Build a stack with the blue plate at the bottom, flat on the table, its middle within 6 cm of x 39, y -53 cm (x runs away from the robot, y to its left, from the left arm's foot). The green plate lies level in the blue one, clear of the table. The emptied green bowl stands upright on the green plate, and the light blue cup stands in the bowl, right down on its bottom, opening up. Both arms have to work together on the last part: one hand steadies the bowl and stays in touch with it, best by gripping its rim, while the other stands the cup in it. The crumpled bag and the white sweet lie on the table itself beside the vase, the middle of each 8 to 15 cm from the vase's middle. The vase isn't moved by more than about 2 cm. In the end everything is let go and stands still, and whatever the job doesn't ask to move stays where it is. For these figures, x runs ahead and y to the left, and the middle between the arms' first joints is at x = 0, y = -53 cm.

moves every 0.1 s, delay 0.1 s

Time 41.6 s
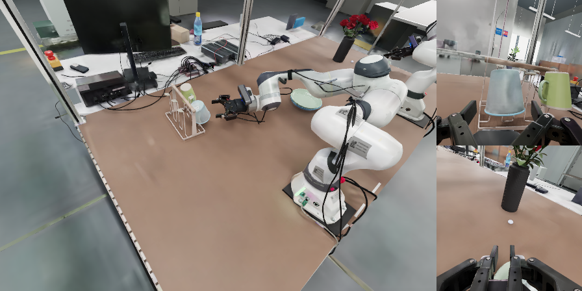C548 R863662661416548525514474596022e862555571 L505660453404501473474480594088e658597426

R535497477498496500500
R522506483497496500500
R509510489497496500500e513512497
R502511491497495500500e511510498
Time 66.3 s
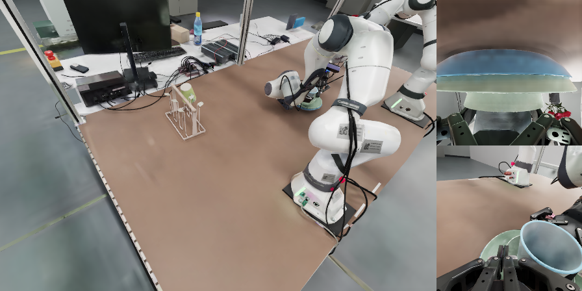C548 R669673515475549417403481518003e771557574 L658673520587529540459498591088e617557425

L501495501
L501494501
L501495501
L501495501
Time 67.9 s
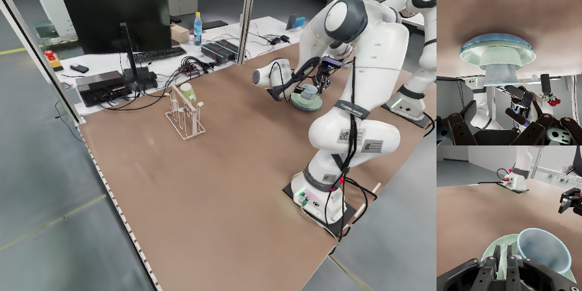C548 R671664520473546415404480520014e777553575 L634653512585531542457494590088e609542413

R523466525504499498500 L502495487497502497500
R521474520504499498500 L502498489497502497500
R516486510503499497500e515483491 L501498489497502497500
R511494503502499497500e509491495 L501497490497502497500
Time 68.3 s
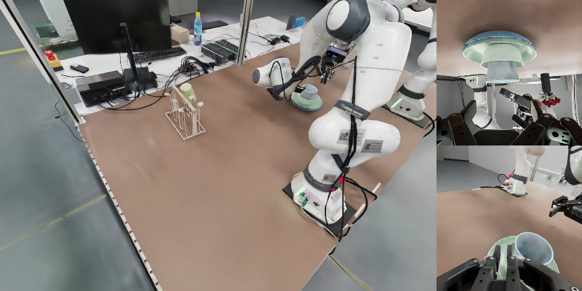C548 R675654527473547416404480520014e784547573 L634652511586531542458495591088e609541412

R508499498502499497500 L500497492498502498500
R507501498 L499497495
R506501499 L499497498
R505501500 L501497499
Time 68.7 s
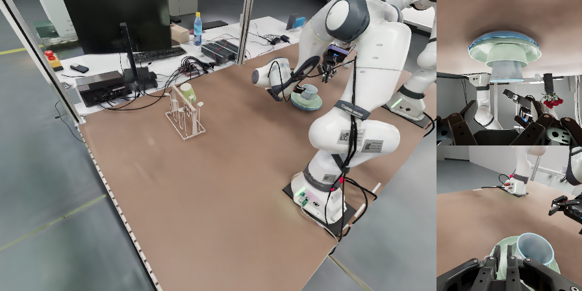C548 R676654527474548416404481519014e785545572 L634652509587530540459497591088e609541411

R504500500 L502498500
R503499501 L502499500
R502499501
hold
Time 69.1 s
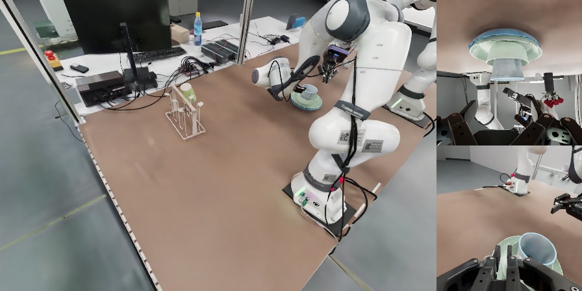C548 R677654527475549416403482519014e785545572 L634651509587529539460497591088e608541411

hold
hold
hold
hold
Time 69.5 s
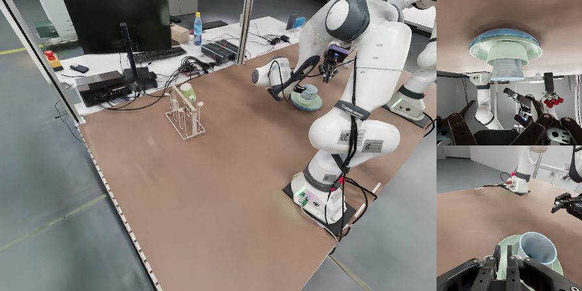C548 R677654527475550417403482518014e785544571 L634651509587529540459497591088e608541411

hold
hold
hold
hold
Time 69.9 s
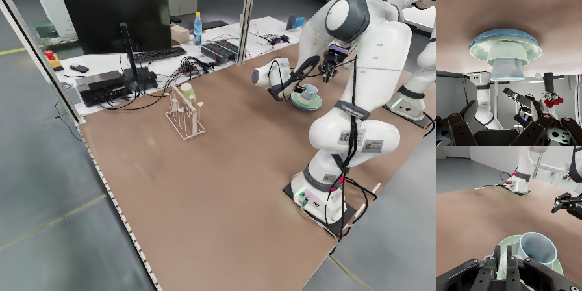C548 R677654527475550417403482518014e785544571 L634651509587529540459497591088e608541411

hold
hold
hold
hold
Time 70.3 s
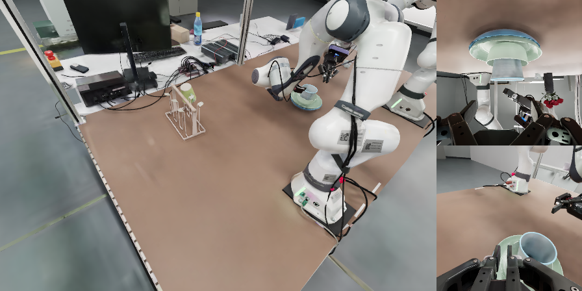C548 R677654527475550417403482518014e785544571 L634651509587530540459497591088e608541411

hold
hold
hold
hold
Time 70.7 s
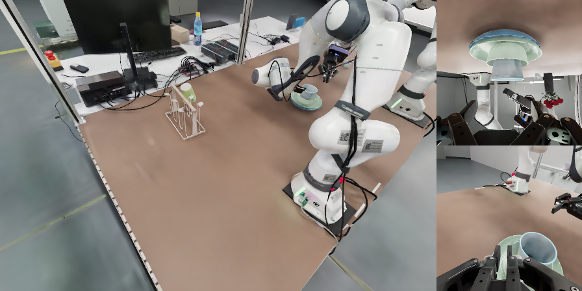C548 R677654527475550417403482518014e785544571 L634651509587530540459497591088e608541411

done
